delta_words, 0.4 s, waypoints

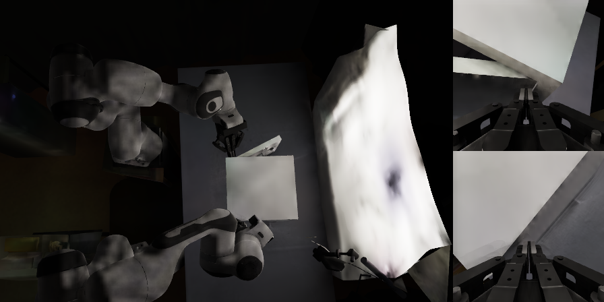R 54 1270 18, -1 94 34, 65 26 -71, 1. L 13 1285 286, 16 71 -68, -88 -22 -43, 1. Camera 1499, 0 97 23, 100 0 0

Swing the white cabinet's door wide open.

R left 2 up 1 away 3 tipaway 0 close 1 L left 1 up 4 near 5 tipaway 0 close 1
